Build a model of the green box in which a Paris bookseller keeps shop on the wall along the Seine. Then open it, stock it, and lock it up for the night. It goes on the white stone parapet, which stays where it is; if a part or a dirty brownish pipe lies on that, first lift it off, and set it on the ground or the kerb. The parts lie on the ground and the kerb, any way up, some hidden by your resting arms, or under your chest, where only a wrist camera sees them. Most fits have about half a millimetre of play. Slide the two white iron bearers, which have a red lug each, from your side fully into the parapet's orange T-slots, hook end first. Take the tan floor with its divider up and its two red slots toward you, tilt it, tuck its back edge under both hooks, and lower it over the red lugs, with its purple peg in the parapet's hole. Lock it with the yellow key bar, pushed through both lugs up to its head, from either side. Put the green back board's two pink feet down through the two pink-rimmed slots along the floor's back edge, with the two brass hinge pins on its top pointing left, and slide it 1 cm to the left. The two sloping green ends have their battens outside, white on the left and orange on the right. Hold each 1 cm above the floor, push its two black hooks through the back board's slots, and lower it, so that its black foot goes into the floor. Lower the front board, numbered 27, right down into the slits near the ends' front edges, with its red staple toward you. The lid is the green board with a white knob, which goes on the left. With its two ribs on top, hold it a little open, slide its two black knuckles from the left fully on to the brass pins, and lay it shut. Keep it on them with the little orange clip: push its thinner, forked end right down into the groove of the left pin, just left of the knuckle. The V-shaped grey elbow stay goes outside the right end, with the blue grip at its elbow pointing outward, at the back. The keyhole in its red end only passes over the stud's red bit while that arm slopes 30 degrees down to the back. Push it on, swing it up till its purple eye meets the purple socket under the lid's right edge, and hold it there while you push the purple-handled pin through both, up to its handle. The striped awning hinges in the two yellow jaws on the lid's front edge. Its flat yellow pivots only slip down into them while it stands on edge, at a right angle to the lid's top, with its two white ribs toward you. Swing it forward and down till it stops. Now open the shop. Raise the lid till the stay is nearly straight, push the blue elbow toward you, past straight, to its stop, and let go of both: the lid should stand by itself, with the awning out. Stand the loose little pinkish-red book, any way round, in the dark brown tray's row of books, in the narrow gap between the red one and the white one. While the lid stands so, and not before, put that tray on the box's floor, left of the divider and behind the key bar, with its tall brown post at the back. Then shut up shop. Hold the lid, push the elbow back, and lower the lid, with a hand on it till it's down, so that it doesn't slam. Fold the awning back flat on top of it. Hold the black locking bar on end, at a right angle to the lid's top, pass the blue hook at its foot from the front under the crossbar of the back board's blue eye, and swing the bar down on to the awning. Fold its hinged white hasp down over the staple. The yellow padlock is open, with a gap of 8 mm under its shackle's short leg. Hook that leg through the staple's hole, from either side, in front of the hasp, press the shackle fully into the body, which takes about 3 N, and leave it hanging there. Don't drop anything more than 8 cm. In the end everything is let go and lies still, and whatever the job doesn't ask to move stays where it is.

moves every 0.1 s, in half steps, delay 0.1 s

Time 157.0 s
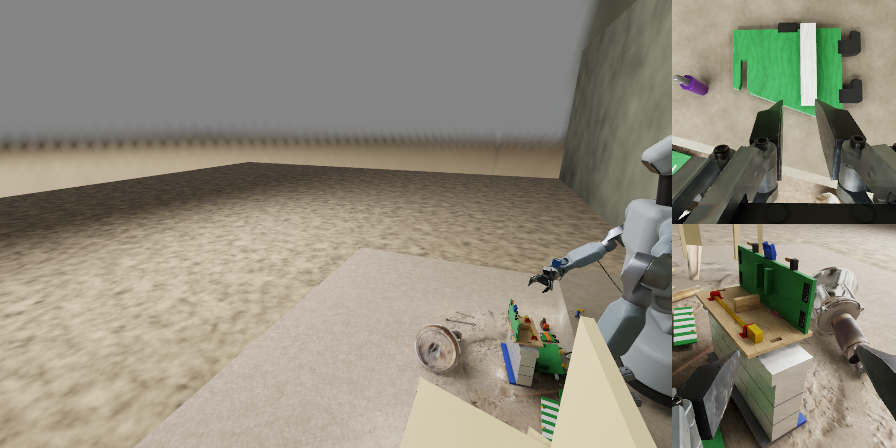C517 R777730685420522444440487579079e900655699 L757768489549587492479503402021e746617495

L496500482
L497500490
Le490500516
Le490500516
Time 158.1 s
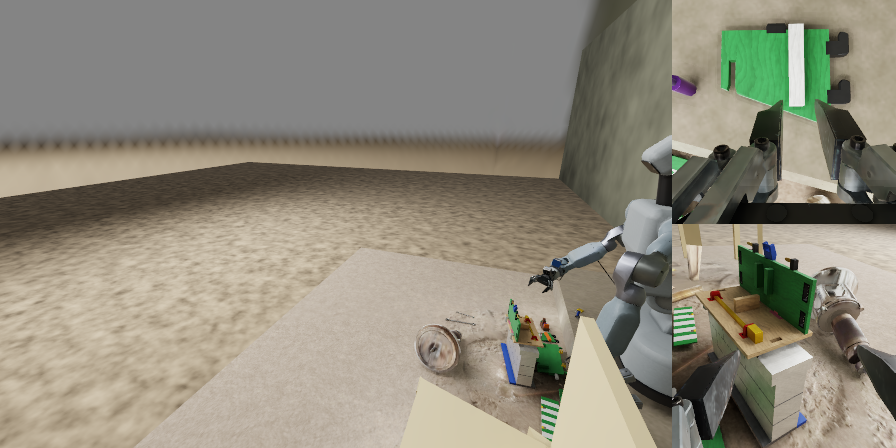C517 R777730685420522444440487579079e900655699 L756769487550586491479502402021e743617500

hold
L513520496500500500510
L523538493500500500510
L527540491499500498507
L519532493e486530536
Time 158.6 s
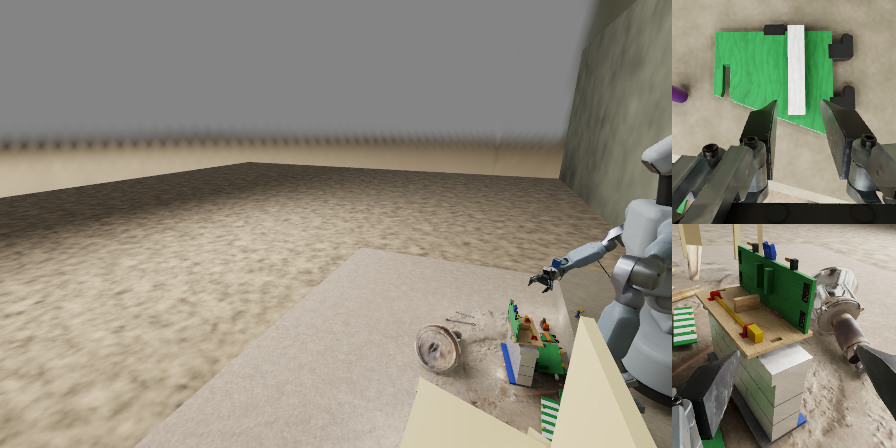C517 R777730685420522444440487579079e900655699 L760774486550586491479502402030e742621502

L509520496e484518537
L510514488
L510516488
L511516495
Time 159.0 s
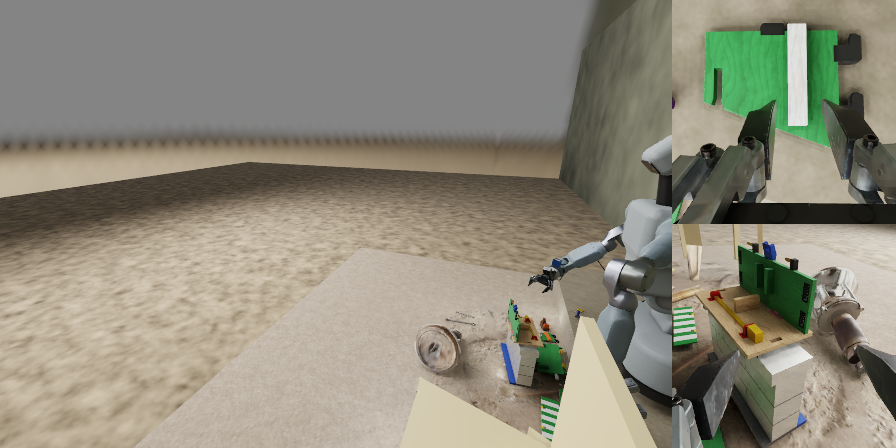C517 R777730685420522444440487579079e900655699 L761778485550586491479502402030e741625507

L504510500e492510524
L503510501e489510528
L505508493
L509510491
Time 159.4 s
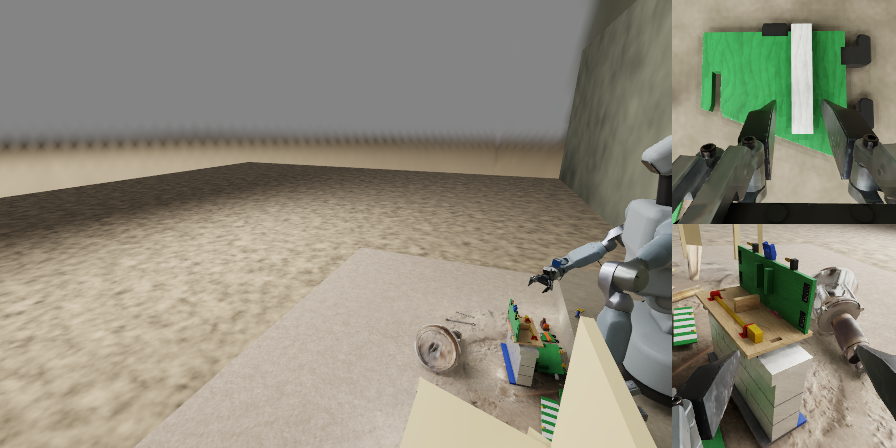C517 R777730685420522444440487579079e900655699 L763781485550586491479502402030e740629510

L509510496
L504506500e496508515
L499504503e495504513
hold
